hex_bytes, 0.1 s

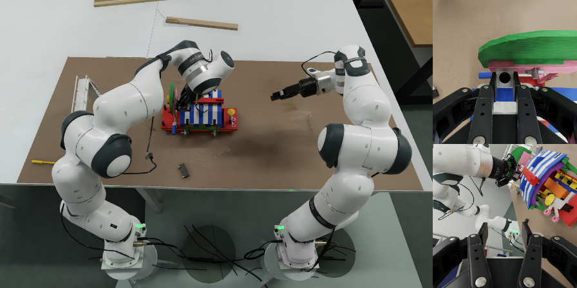R 251 848 657, -96 18 -22, 7 90 42, 52. L -148 931 664, -58 81 0, 1 1 100, 23. Camera 1126, 2 89 46, 100 -2 0

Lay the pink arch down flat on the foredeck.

80080080080080080068987A80483C7FF7177FFFFF
